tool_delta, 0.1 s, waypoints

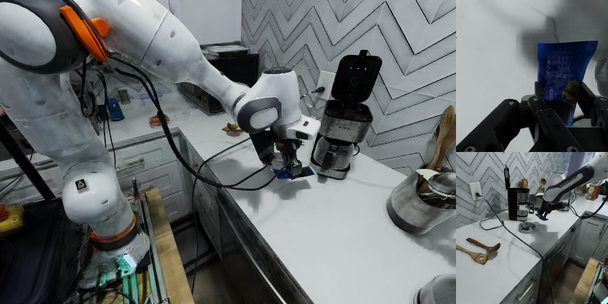R 206 432 493, 26 96 3, -11 0 99, 41. Camera 515, -1 57 82, 100 2 0

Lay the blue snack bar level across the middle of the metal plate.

R499520496501501502460
